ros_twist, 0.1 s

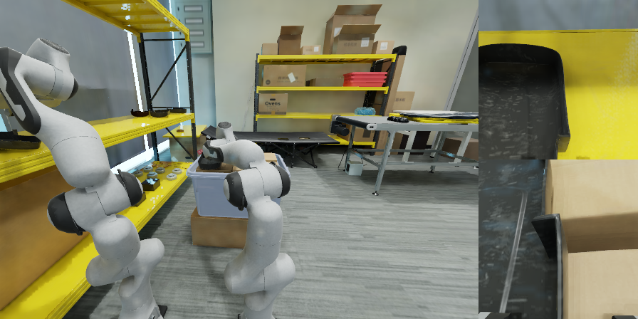R 581 -16 568, 54 15 -83, 2 -99 -16, 49. L 84 606 884, -1 70 -71, 100 0 -2, 44. Camera -520 -225 943, 94 9 -32, 10 -100 0

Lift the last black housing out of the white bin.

right_twist: {linear: {x: 0.000, y: 0.000, z: 0.000}, angular: {x: -0.01, y: 0.02, z: -0.01}}
right_gripper: {position: 0.003}
left_twist: {linear: {x: 0.000, y: 0.000, z: 0.000}, angular: {x: 0.01, y: 0.01, z: -0.03}}
left_gripper: {position: 0.043}
